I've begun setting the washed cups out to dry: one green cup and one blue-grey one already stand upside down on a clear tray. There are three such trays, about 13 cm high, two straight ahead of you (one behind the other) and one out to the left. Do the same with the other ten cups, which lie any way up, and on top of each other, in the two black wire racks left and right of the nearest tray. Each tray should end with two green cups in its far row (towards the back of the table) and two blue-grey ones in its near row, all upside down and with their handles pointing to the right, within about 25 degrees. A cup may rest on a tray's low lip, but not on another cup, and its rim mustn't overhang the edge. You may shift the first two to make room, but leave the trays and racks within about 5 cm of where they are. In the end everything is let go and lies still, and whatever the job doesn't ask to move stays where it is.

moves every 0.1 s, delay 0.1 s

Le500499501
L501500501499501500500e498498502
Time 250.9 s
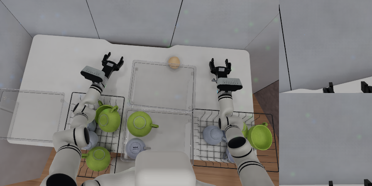C573 R598736364509523597600496492062e582675253 L470738371535525590593501464062e446676264

L502499501499503500500e496496505
L503497502498505501500e494493509
L503496503497506501500e493490511
L503495504497507501500e492490510
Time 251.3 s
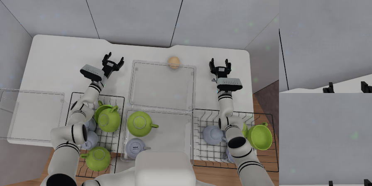C573 R598736364509523597600496492062e582675253 L471738371540528587591499459062e444673267

L503495503496507501500e492490509
L502495502495508501500e490486513
L501492502494508501500e489481515
L498491500493509502500e488476518
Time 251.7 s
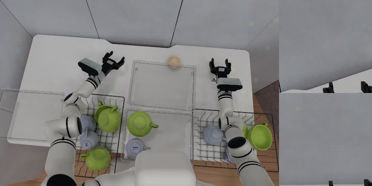C573 R598736364509523597600496492062e582675253 L472738371548534581587496450062e441668272

L498490498491509501500e488473518
L495489496490508502500e488470518
L494487493489507501500e489465519
L492483491488507501500e489463517
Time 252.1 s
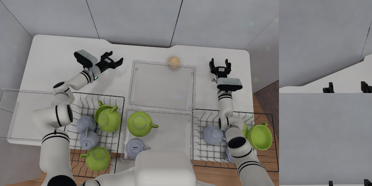C573 R598736364509523597600496492062e582675253 L471735368557546568580489441062e436657279

L490483487486506502500e489459515
L488480484485505502500e490455513
L487476480485504502500e491454510
L486475475484503502500e491452507
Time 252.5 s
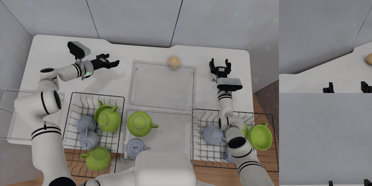C573 R598736364509523597600496492062e582675253 L467729361560561552576476439062e432641285

L486472470483502502500e492451503
L486470466483501502500e492450499
L486468462483500502500e493450495
L487467459483500503500e493451491
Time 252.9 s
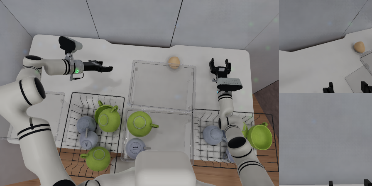C573 R598736364509523597600496492062e582675253 L461719346559574532576462447062e429621286

L487466455483499503500e493452487
L489466452483499503500e493455483
L488467449483498504500e492458480
L489468448485499504500e492460476
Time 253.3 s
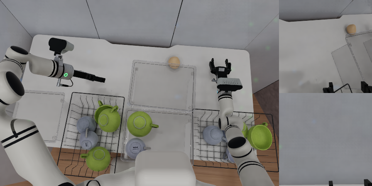C573 R598736364509523597600496492062e582675253 L455706323554584509580453463062e425601279

L490469446486499504500e492464474
L490471445486499505500e492467472
L489474447487499506500e491471471
L488477449489500506500e491476470
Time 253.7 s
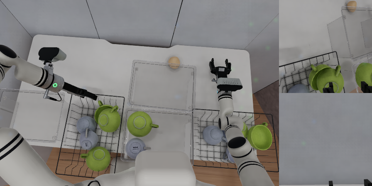C573 R598736364509523597600496492062e582675253 L450696302548587493584452475062e422589270

L488480451490500506500e491480469
L487483453491500506500e490483470
L486485457493501507500e491486470
L486488461494501507500e491489471
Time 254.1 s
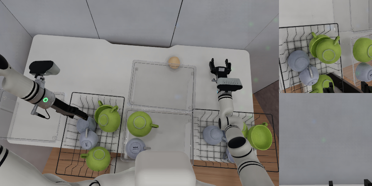C573 R598736364509523597600496492062e582675253 L443688279538590479590459483062e418580256

L486491466496501507500e491493473
L486493470497501507500e491495475
L487495475497501506500e492497478
L488496479498501506500e492499481
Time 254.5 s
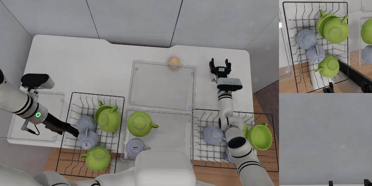C573 R598736364509523597600496492062e582675253 L438686267529592473593466485062e415578247

L489498482499501505500e493499482
L492498486500501504500e495500485
L493499490500500504500e496500489
L495499494e497501492
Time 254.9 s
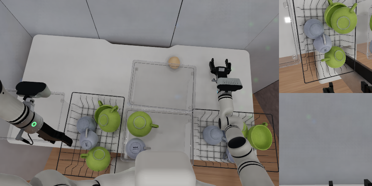C573 R598736364509523597600496492062e582675253 L433685260522593471595473485062e413578241

L497500496500501501500e498501496
L499500498e499501499
hold
hold
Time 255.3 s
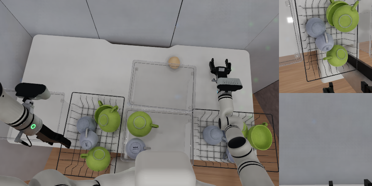C573 R598736364509523597600496492062e582675253 L432685259520594472595475484062e412578239

hold
hold
R500500501e501499501
R501501504498500500500e503497504
R502501509496499500500e507492508
